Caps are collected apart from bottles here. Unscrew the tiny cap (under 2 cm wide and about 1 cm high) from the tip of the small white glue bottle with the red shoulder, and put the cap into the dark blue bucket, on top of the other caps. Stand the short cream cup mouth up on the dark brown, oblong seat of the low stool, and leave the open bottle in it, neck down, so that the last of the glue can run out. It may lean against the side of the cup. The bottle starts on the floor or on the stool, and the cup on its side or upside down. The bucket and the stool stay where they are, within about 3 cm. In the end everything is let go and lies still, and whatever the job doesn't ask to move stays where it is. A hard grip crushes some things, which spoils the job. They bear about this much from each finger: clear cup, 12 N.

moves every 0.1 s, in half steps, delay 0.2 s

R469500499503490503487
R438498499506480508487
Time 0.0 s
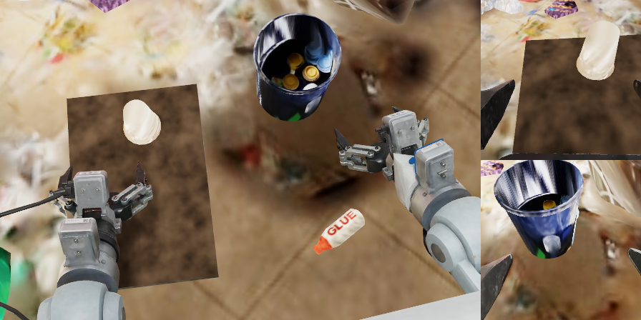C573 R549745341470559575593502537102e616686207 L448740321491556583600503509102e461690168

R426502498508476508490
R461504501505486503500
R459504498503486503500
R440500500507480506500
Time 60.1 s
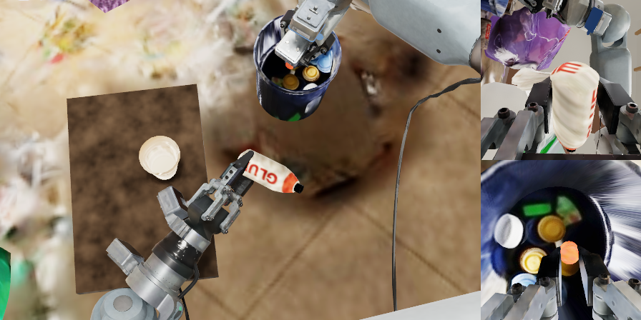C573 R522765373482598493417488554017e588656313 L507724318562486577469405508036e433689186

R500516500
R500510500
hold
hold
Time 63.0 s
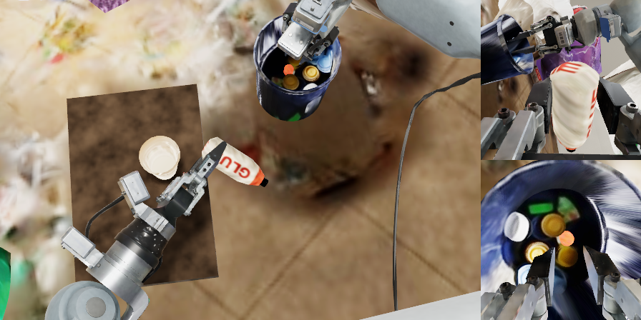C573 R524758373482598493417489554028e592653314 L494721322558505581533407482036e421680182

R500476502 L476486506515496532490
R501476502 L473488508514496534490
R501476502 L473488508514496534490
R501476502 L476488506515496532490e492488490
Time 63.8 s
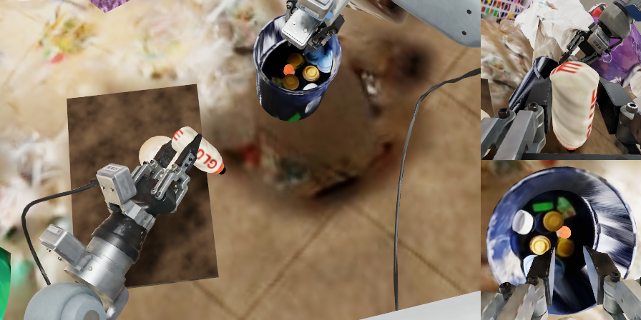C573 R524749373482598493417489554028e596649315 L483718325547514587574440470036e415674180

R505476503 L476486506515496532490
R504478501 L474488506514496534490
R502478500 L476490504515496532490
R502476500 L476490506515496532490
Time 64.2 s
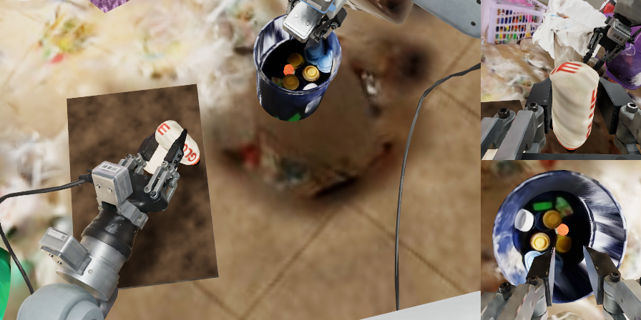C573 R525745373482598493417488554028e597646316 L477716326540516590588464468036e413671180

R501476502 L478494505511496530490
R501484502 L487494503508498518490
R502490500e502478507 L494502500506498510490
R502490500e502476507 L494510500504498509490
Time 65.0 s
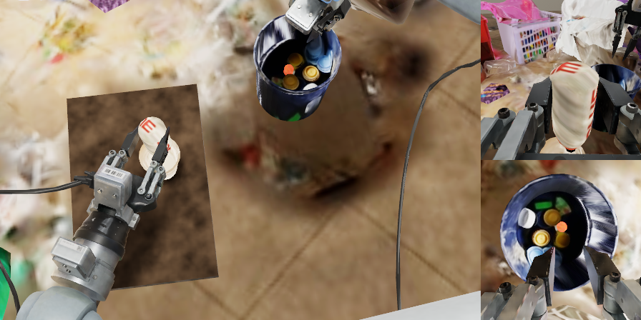C573 R525739374482598493417488554028e599641317 L471717328532515594595496469036e412670180

R502496500 L496504501
Re501488504 Le507506496
Re501488504 Le507506496
R503498503
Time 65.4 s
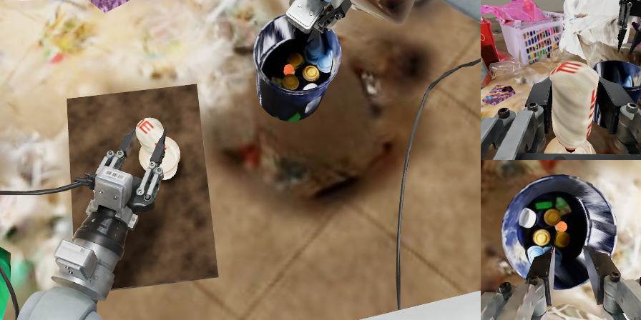C573 R525739374482598493417488554028e599641317 L470718328531515594595500469036e413671180

hold
hold
hold
hold
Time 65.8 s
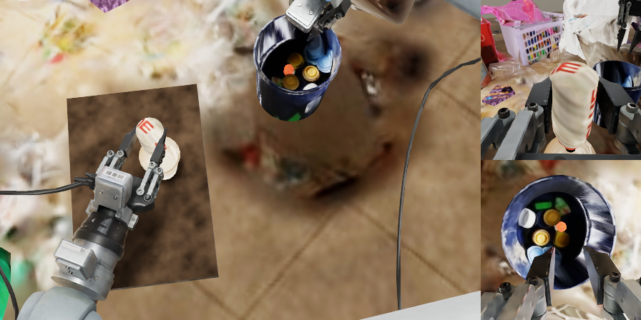C573 R525738374482598493417488554028e599639317 L470718328531515594595500469036e413671179

hold
hold
L502530499
L502558499
L500548498
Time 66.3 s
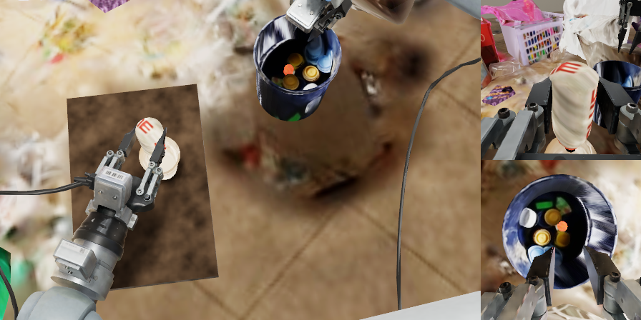C573 R525738374482598493417489554028e599639317 L470719328531514594595500469036e414672180

L496542499
L500540502498500500490
L500548500
L500524502
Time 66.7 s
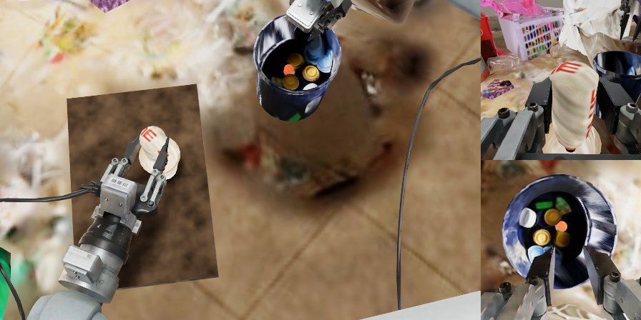C573 R525738374482598493417488554028e599639317 L470728328531515594595500469036e417676181

L500520500
L502520500
L502524500
L500518502
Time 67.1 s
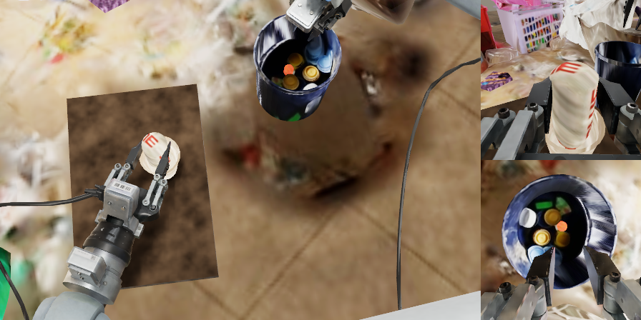C573 R525738374482598493417488554028e599639317 L470734328531516594595499469036e419678182

L500514502
L502514500
L502514500
L502516500
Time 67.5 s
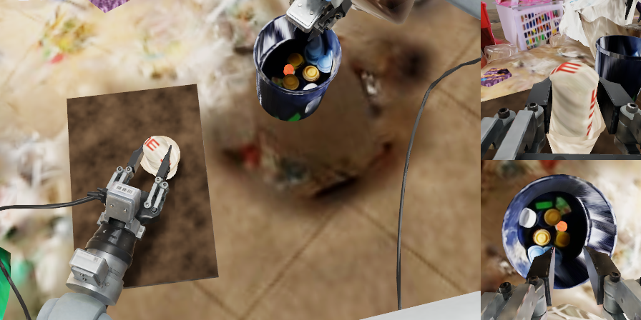C573 R525738374482598493417488554028e599639317 L470738328531516594595499469036e420680182

L500508500
hold
hold
hold
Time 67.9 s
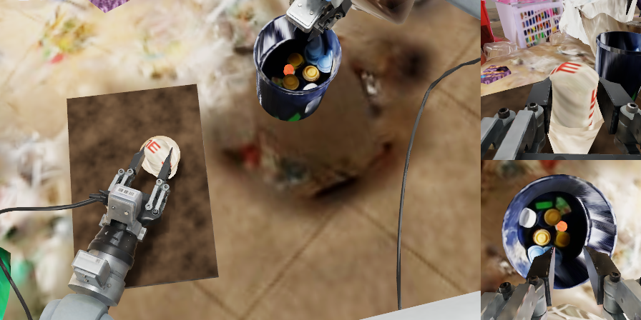C573 R525738374482598493417488554028e599639317 L470741328531516594595499469036e421681183

L502498500502500500540
L502500500502500500540
L500502500500500500533
L500500502500500500514
hold
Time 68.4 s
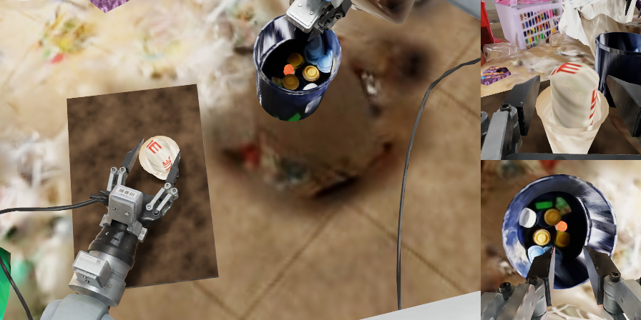C573 R525738374482598493417488554028e599639317 L470740328531516594595500469066e422681183

hold
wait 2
L492484475
L485466453
L480458441
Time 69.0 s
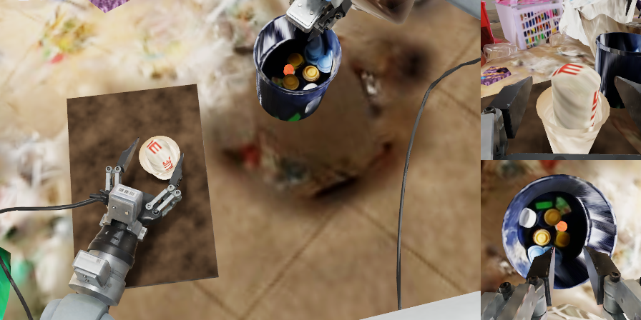C573 R525738374482598493417488554028e599639317 L470740327531515594595500469074e421680182

L483454442
L483454442
L485454443
L492472467
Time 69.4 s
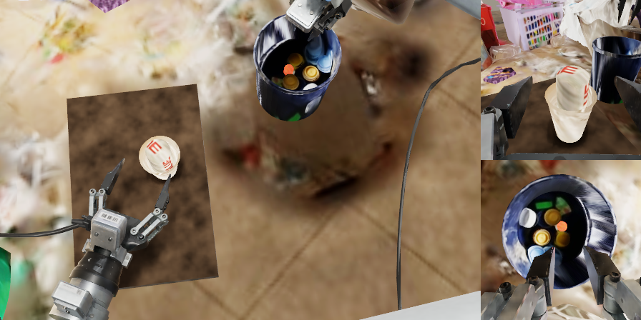C573 R525738374482598493417488554028e599639317 L465733316531516594595500469074e415670175

L500490490e501492488
L502494500e508504494
hold
hold
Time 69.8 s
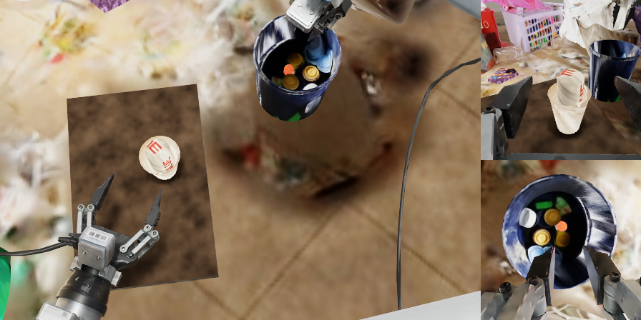C573 R525738374482598493417488554028e599639317 L464728310531516594595500469074e411663171

hold
hold
hold
hold
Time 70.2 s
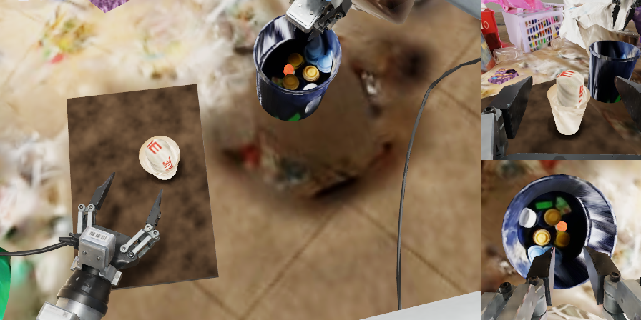C573 R525738374482598493417488554028e599639317 L464728310531516594595500469074e412663171

hold
hold
hold
hold
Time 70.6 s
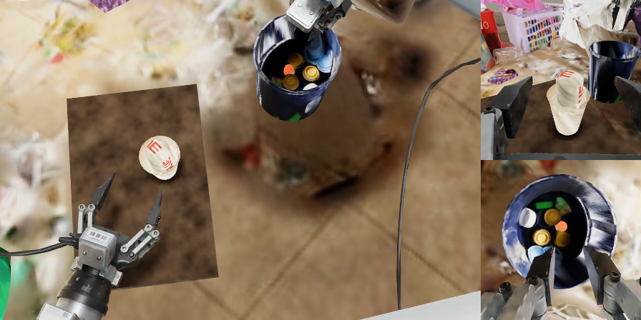C573 R525738374482598493417488554028e599639317 L464728310531515594595500469074e412663171

hold
hold
hold
hold
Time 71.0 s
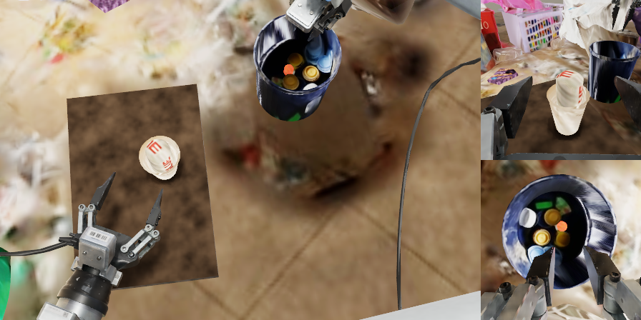C573 R525738374482598493417488554028e599639317 L464728310531515594595500469074e412663171

done
